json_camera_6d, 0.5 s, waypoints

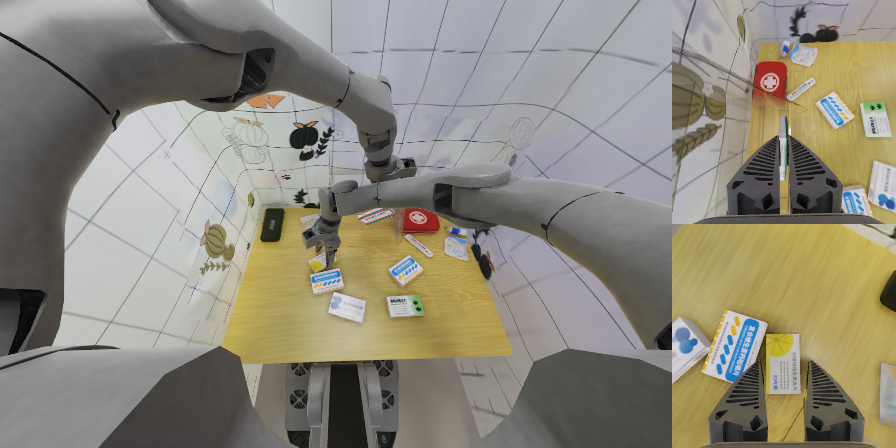R -53 143 793, -14 67 73, -53 -68 51, 82. L 184 -65 708, 27 46 85, 3 88 -48, 13. Base. Head 0 53. Camera 745, 0 -60 -80
{"right": {"position": [-0.053, 0.143, 0.793], "rotation": [-0.836, 0.316, -0.449, -0.530, -0.675, 0.513], "gripper": 0.082}, "left": {"position": [0.184, -0.065, 0.708], "rotation": [0.962, -0.157, -0.222, 0.031, 0.875, -0.482], "gripper": 0.013}, "base": [0.000, 0.000, 0.000], "head": [0.000, 0.928]}

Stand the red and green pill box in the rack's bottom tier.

{"right": {"position": [-0.053, 0.148, 0.797], "rotation": [-0.837, 0.315, -0.448, -0.529, -0.676, 0.513], "gripper": 0.074}, "left": {"position": [0.185, -0.062, 0.716], "rotation": [0.963, -0.154, -0.223, 0.031, 0.881, -0.472], "gripper": 0.026}, "base": [0.000, 0.000, 0.000], "head": [0.000, 0.927]}
